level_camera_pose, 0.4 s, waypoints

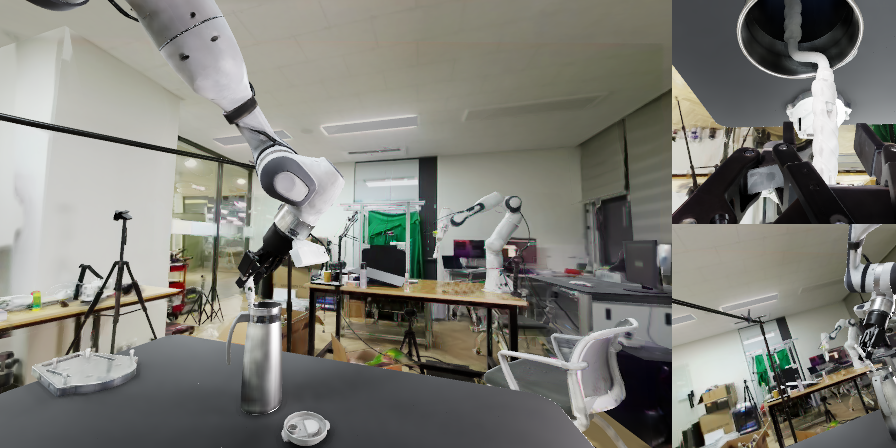R -212 96 662, -60 76 26, -40 1 -92, 45. Camera 383, 0 -7 100, 100 -2 0
R447524416440576526460501408045

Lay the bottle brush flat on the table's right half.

R447524416440576526460501408000
